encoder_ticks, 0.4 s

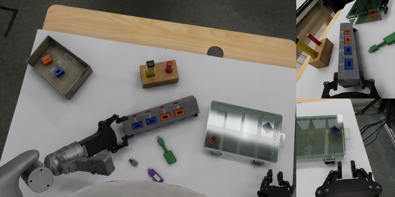R joints -27 69 -61 -112 43 -38 -53, 210 -306 50, 84 -4 -54, -4 -100 0, 19. L joints 27 42 30 -96 18 -22 -1, 268 105 42, 63 -69 -36, -75 -43 -50, 44. Camera 134 17 944, 24 4 -97, 18 -98 0
1741,2837,1350,774,2538,1620,1446,19,2354,2526,2388,956,2257,1795,2040,44

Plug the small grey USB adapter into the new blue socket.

1743,2834,1344,777,2521,1631,1461,20,2361,2532,2386,939,2254,1806,2039,0
